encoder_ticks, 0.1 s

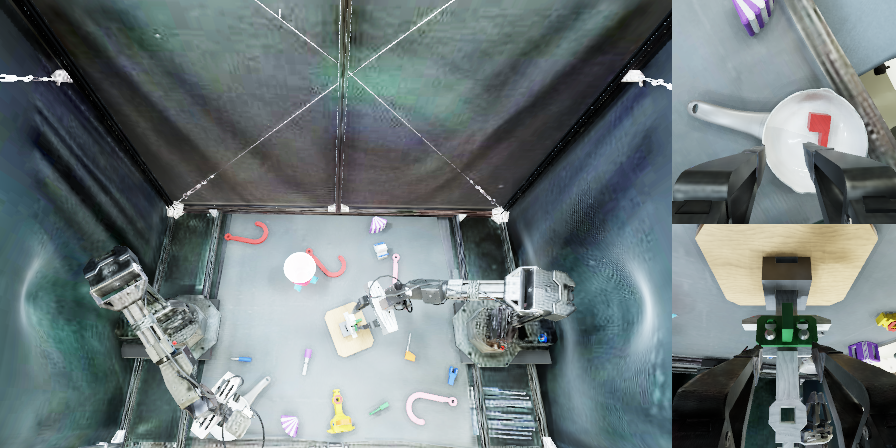R joints -14 -2 40 48 26 106, 17 -61 103, -21 57 -79, -93 -36 -2, 36. L joints -55 -15 41 11 50 -32, -222 276 112, -12 -24 -96, -88 48 -1, 27. Camera -219 16 1240, 44 -1 -90, 1 -100 1
1891,2020,2506,2596,2347,3259,36,1427,1875,2515,2168,2612,1682,27

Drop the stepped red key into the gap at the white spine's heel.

1893,2019,2502,2606,2348,3250,37,1386,1888,2537,2172,2585,1667,26
